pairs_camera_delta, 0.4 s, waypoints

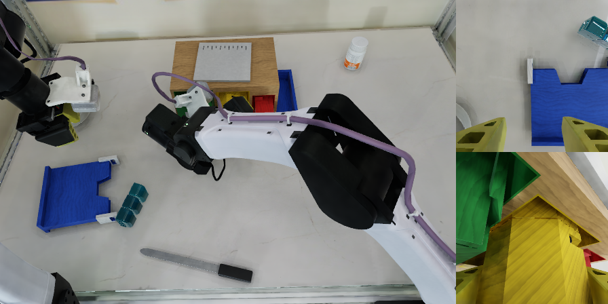R 11 -86 707, 42 -49 76, 67 -40 -62, 64. L -293 -44 599, 27 47 84, 18 83 -53, 40. Camera 619, -5 -54 -84

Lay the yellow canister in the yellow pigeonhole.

R: rotation rx=+0.4 ry=+0.0 rz=+0.0 grip=+15 | L: position x=+0 y=+0 z=+0 rotation rx=-0.1 ry=+0.0 rz=+0.0 grip=-1
